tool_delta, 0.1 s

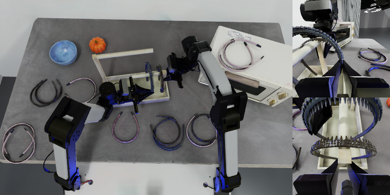R 77 834 433, -64 76 -9, -13 1 99, 15. L 17 820 357, 98 5 18, 18 4 -98, 5. Camera 929, -1 93 38, 100 1 0

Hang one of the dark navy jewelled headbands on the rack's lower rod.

R500500500500500500485 L485501525494506499495
